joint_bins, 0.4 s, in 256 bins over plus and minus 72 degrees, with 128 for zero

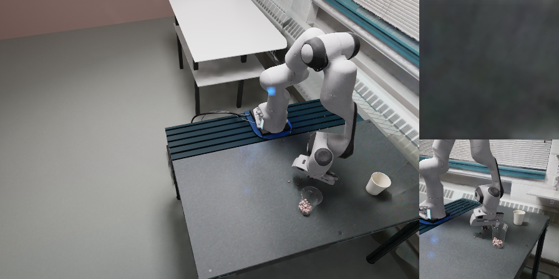R joints 9 25 -4 -145 37 150 60, 375 39 27, -26 24 -94, -70 -71 1, 10. Camera 973 -642 1151, -64 17 -75, 26 96 0

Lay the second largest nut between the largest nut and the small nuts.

128 130 128 129 129 129 128 26
